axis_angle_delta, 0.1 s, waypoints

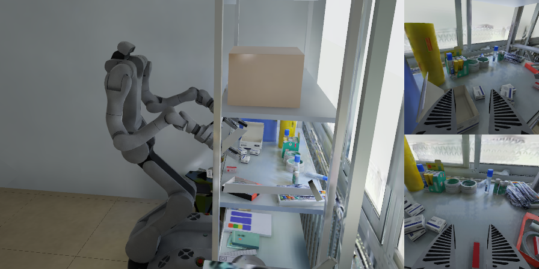R 328 -167 93, 82 7 -56, 9 -100 1, 74. L 359 163 137, 76 -51 -41, -56 -83 0, 78. Base. Camera 307 -1879 828, -8 94 -34, 100 9 0

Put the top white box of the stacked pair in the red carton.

right position: -0.5 4.8 0.6; rotation: -0.03 0.14 0.99 2.3; gripper: 7.5
left position: 0.0 0.0 0.0; rotation: 0.31 0.41 0.86 0.4; gripper: 8.0
base: 0.0 0.0 0.0
